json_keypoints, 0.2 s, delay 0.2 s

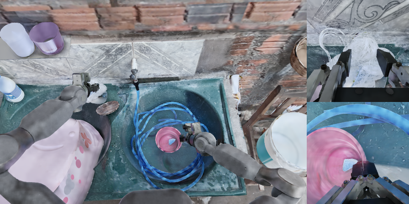R 487 -149 -173, 41 29 -87, 24 -95 -20, 4. L 702 310 82, 66 -2 -75, -3 -100 -1, 43. Camera 56 -2 1124, 45 0 -89, -3 -100 -2
{"right": {"points": [438.0, -183.4, -69.2, 483.8, -137.5, -170.9, 489.7, -160.6, -175.8]}, "left": {"points": [621.9, 311.9, 171.8, 700.4, 278.2, 81.8, 702.6, 341.2, 82.2]}}

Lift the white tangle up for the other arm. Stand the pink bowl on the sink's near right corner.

{"right": {"points": [426.4, -181.0, 11.5, 474.0, -136.0, -89.5, 479.0, -154.9, -93.6]}, "left": {"points": [584.1, 298.3, 211.8, 663.5, 285.3, 122.2, 664.3, 305.3, 122.2]}}
